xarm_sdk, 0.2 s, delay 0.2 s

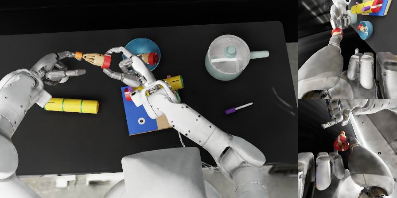R 538 116 260, 20 97 12, -97 18 13, 45, tips -59 -64 200, -56 -121 200, -30 -76 98, -10 -80 92, 9 -86 81. L 542 212 234, -6 -92 -40, 79 20 -58, 69, tips -54 58 197, -54 138 197, -25 80 96, -5 82 91, 13 87 82. Camera 124 27 1283, 26 -3 -96, -11 -99 0
right.set_servo_cartesian([537.5, 116.4, 260.4, 46.8, 79.6, 125.6])
right.set_gripper_position(405)
right.move_thumb(-59.3, -64.2, 200.1)
right.move_index(-56.4, -121.2, 199.6)
right.move_middle(-30.1, -76.1, 98.2)
right.move_ring(-9.9, -80.0, 91.6)
right.move_little(9.1, -86.1, 81.0)
left.set_servo_cartesian([542.3, 212.4, 234.1, -124.2, 45.3, 150.4])
left.set_gripper_position(589)
left.move_thumb(-54.4, 57.6, 196.5)
left.move_index(-54.2, 137.5, 196.8)
left.move_middle(-24.9, 80.0, 96.4)
left.move_ring(-5.0, 81.8, 91.4)
left.move_little(13.4, 87.1, 81.5)

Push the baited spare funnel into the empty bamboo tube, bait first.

right.set_servo_cartesian([537.5, 116.3, 260.3, 46.4, 79.7, 125.2])
right.set_gripper_position(328)
right.move_middle(-30.1, -76.0, 98.3)
left.set_servo_cartesian([510.1, 254.2, 139.3, -155.8, 28.0, 120.1])
left.set_gripper_position(614)
left.move_thumb(-54.4, 57.7, 196.5)
left.move_index(-54.1, 137.3, 196.8)
left.move_middle(-24.8, 79.9, 96.5)
